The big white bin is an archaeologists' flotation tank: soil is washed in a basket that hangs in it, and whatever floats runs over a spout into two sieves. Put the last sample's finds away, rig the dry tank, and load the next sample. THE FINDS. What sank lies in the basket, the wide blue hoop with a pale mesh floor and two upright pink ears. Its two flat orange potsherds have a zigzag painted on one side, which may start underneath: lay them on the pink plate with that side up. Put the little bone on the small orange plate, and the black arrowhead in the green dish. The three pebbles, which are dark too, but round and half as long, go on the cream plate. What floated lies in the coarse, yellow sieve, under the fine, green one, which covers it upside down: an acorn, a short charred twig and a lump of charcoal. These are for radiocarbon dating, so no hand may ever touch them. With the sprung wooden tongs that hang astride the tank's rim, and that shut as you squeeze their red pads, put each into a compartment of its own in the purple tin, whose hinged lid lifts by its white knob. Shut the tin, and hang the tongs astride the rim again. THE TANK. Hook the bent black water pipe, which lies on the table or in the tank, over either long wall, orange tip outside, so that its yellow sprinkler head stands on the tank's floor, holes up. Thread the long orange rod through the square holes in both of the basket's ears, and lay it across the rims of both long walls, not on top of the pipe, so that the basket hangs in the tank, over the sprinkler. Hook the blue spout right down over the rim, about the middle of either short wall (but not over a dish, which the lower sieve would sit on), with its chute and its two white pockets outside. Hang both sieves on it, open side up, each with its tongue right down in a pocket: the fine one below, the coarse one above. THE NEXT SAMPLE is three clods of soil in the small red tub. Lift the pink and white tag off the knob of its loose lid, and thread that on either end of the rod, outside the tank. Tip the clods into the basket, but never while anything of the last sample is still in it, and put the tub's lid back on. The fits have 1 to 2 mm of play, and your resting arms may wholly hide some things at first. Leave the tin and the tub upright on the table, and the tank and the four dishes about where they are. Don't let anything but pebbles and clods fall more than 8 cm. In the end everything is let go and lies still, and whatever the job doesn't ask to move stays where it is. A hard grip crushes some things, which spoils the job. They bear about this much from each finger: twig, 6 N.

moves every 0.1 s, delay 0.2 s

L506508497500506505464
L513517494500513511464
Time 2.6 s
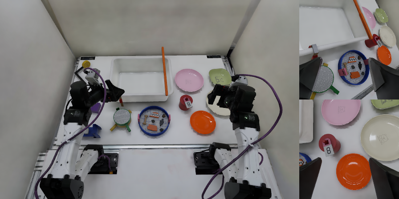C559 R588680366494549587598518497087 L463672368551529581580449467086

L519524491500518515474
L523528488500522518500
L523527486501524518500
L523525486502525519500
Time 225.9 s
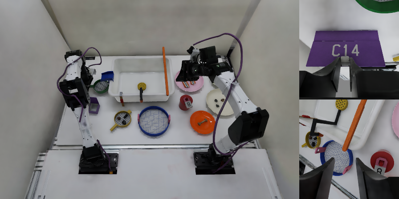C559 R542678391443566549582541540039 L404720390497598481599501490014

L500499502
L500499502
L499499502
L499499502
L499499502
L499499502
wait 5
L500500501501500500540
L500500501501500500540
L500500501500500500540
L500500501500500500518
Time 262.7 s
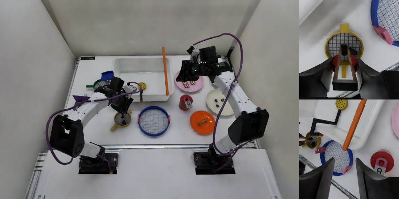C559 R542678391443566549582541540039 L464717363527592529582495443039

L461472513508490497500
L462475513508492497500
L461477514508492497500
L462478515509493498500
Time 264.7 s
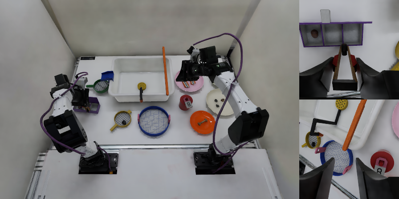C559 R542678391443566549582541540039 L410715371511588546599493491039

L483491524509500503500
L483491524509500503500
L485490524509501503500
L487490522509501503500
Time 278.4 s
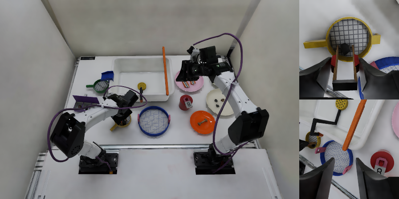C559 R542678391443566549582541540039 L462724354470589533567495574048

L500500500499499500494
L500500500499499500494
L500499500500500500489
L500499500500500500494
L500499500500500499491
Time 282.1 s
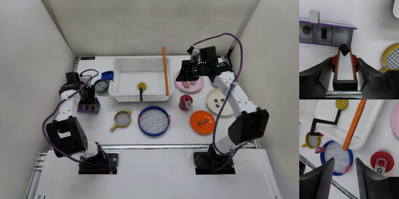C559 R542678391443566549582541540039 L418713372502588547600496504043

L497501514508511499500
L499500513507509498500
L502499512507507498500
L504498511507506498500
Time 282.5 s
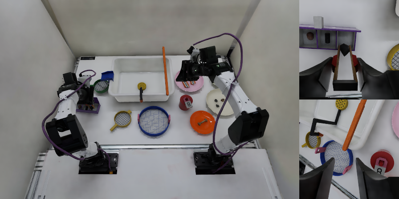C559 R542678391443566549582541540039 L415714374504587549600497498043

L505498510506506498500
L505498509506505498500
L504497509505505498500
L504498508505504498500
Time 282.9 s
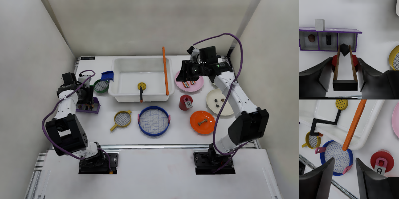C559 R542678391443566549582541540039 L415714375505586550600497496043

L502498506503503498500
L501499503
hold
hold
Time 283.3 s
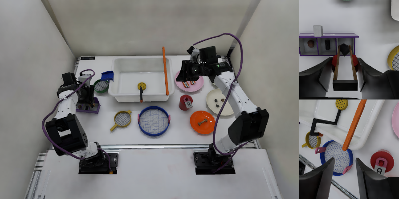C559 R542678391443566549582541540039 L416713377508584554600495492043

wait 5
L499505499
L499510499
L499515499
L499519499
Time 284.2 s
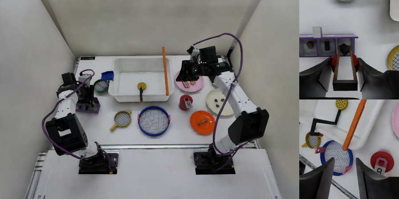C559 R542678391443566549582541540039 L416714377509584554599495491043

L499518501
L499515502
L498511503
L498507503
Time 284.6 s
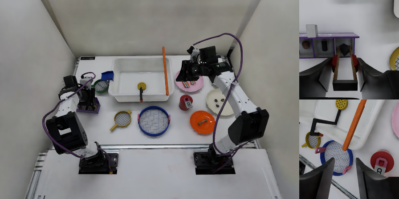C559 R542678391443566549582541540039 L416719376510585552599494491043

L498506503
L499508502
L499510500
L499510500
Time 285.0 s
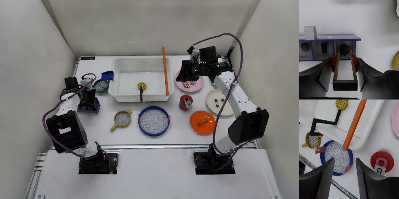C559 R542678391443566549582541540039 L416721376509584553599494491043

L499507500
L499503501
L499502501
hold
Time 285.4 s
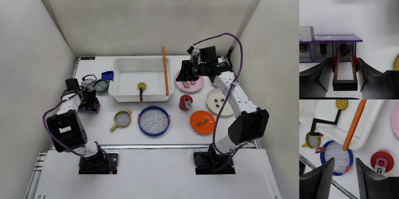C559 R542678391443566549582541540039 L416724376510584553599494491043

hold
hold
L500502499
hold
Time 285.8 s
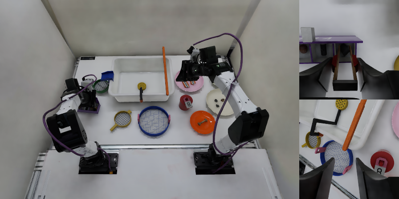C559 R542678391443566549582541540039 L416724377509584554599495491043

hold
hold
L500500499500500500514
hold
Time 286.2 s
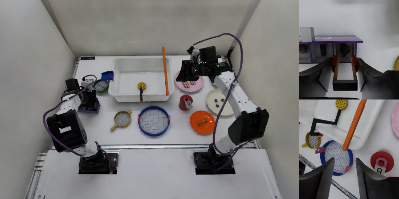C559 R542678391443566549582541540039 L416724376509584554599495491043

hold
L500500499500500500490
L500499500500500500494
L500499500500500500492
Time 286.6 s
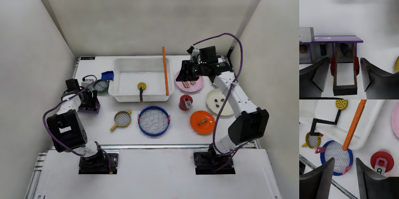C559 R542678391443566549582541540039 L416724376509584554599495491055

hold
hold
hold
hold
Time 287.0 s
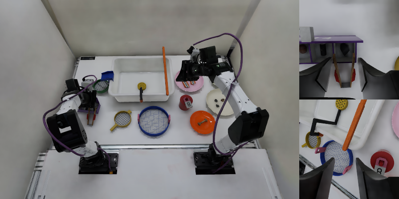C559 R542678391443566549582541540039 L416724376509584554599495491046

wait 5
L495498486505500500506
L491498472509500499506
L491497468510501499500
L494495469515503500500
L499497474517505501500
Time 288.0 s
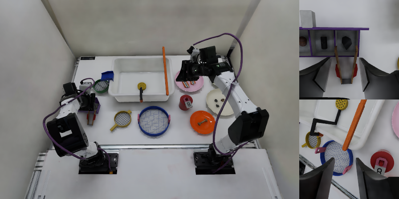C559 R542678391443566549582541540039 L414725370508583555600494494051

L502502471517505500500
L501500478515505501500
L503498487515505501500
L505499491514506501500
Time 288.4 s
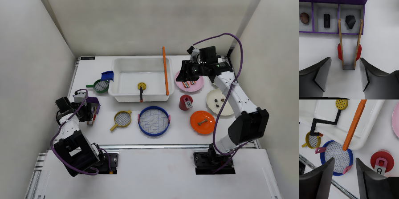C559 R542678391443566549582541540039 L412726358506575566600495496052

L506502491513505501500
L506501493511504501500
L506500497509504501500
L506500499508504501500
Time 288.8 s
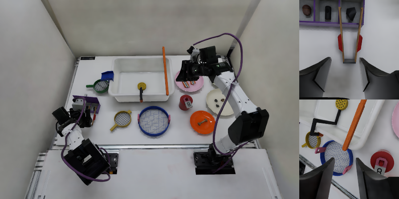C559 R542678391443566549582541540039 L412727353505568573600498495052

L506501499508503500500
L506502497508503500500
L506502497509502500500
L505501498508503500500
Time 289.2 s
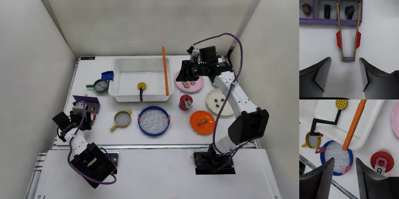C559 R542678391443566549582541540039 L412727351505563577600499495052

L505500501506503500500
L505499503504504500500
L505499504504504500500
L505500503503503499500
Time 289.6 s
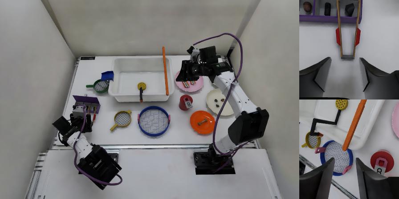C559 R542678391443566549582541540039 L413728349503559581600500496052

L505500503502503499500
L504500503502502499500
L503500502
L502500501
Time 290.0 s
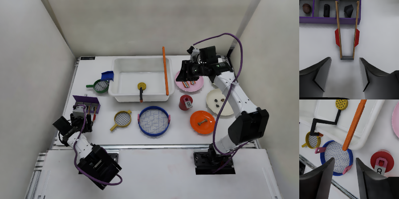C559 R542678391443566549582541540039 L413728350504558581600500494052

hold
hold
hold
hold
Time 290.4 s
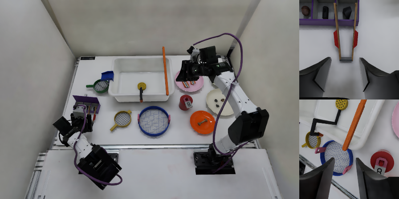C559 R542678391443566549582541540039 L414728350505557582600500493052

L501508502500500501500
L501515504499500502500
L501515504
L498512505
L494510505499496502500
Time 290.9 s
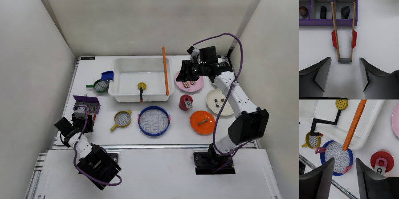C559 R542678391443566549582541540039 L415730350507556582600501491052

L494510505500496502500
L494510505499496502500
L493508504499496502500
L493507505499497502500
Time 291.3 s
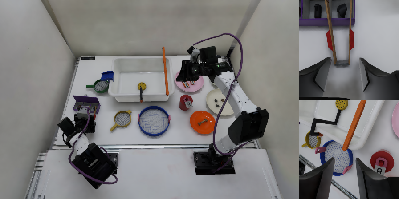C559 R542678391443566549582541540039 L415734352507556582600501491052

L494507504500497502500
L495508503499497502500
L495505503499497502500
L494502502499497502500
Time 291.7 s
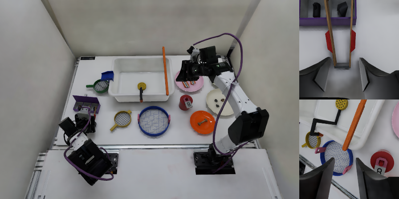C559 R542678391443566549582541540039 L415736352507557582600501491052

L495501501499496501500
L496502500499496501500
L496502499498496500500
L496502499498497500500
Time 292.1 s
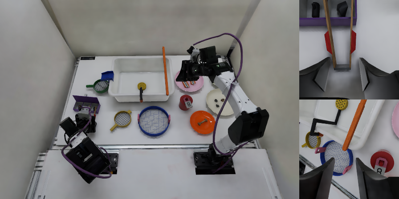C559 R542678391443566549582541540039 L415737353507556582600502491052

L496502499498497500500
L497501499
L497501499
L497501499
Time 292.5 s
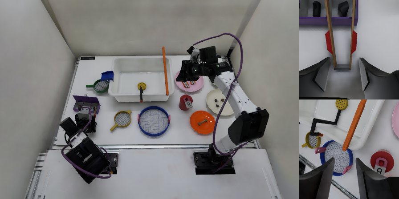C559 R542678391443566549582541540039 L415737353506556582600501493052

L498501499
L498501499499500501494
L499501499499500501494
L499501499499500501487
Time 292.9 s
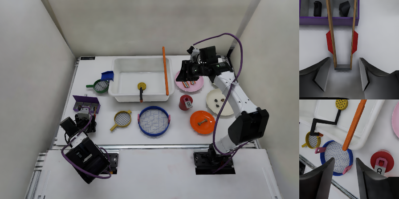C559 R542678391443566549582541540039 L415737353505557582600501493051

L499500499499500501487
L499501499499500501487
L499501499499500501490
L499501499499500500493
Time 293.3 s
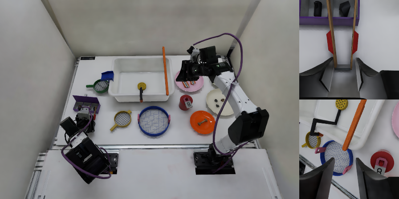C559 R542678391443566549582541540039 L415737353505557582600501494036

hold
hold
hold
L500500499500500500506
hold
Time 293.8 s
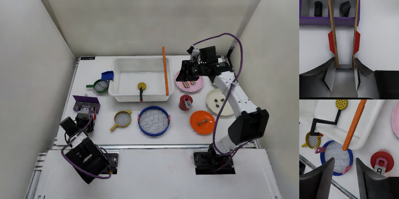C559 R542678391443566549582541540039 L414737353504557582600502494032

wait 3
L501490500
L501479500499500500500
L507471499494497500500
L512464501491496500500
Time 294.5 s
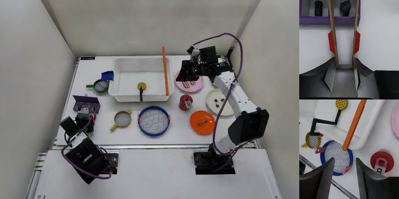C559 R542678391443566549582541540039 L414737353504558581600502494032

L518467501489495499500
L518476497486492496500
L511488495490491495500
L505495496494492495500
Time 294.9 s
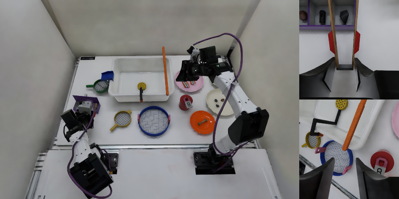C559 R542678391443566549582541540039 L417726353500565576600507494032

L501496499499493496500
L501493504502496497500
L501490508505498498500
L501489511506499498500
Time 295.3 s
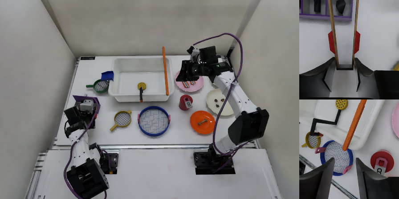C559 R542678391443566549582541540039 L419727350497573568600504499032

L501488511506500499500
L501489511506500499500
L500490510505501500500
L501494507504501500500
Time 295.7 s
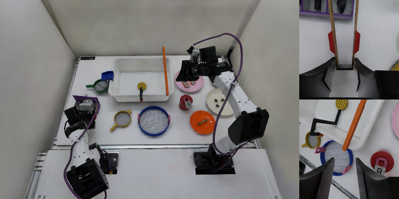C559 R542678391443566549582541540039 L419726350497573568600503502032

L501497504
L501499502
hold
hold
